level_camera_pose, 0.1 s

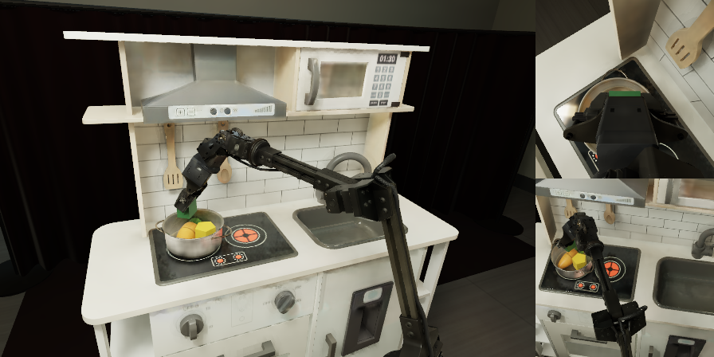R -149 304 594, -54 83 11, 21 1 98, 36. Camera 403, 2 39 92, 100 -4 0
R463576398446583511521501598036

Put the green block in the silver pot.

R460575396445583510517500599026
